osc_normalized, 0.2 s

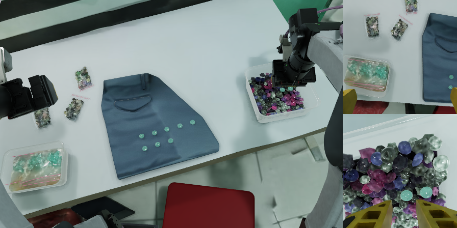R 437 -225 64, 19 1 -98, 1 -100 -1, 23. L 239 372 304, 43 19 -88, 38 -92 -1, 94. Camera 3 -3 725, 45 14 -88, 6 -99 -12

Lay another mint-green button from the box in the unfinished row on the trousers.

[-0.004, -0.011, -0.038, 0.000, 0.003, 0.000, 0.51, 0.000, 0.000, 0.000, 0.000, 0.000, 0.000, -1.00]
